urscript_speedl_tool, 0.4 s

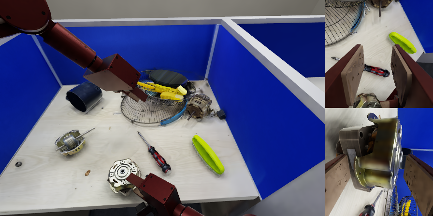R -76 459 160, -77 34 54, -25 -94 24, 49. L -68 295 348, 60 79 14, 72 -46 -52, 24. Base. Camera 514, 0 70 71, 100 0 0

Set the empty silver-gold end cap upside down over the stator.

speedl(in_tool([0.000, -0.001, -0.014, 0.00, 0.00, -0.01]), a=5) # right
rq_move(94) # right
speedl(in_tool([0.000, 0.000, 0.000, 0.00, 0.00, 0.00]), a=5) # left
rq_move(177) # left
set_base([0.000, 0.000, 0.000])
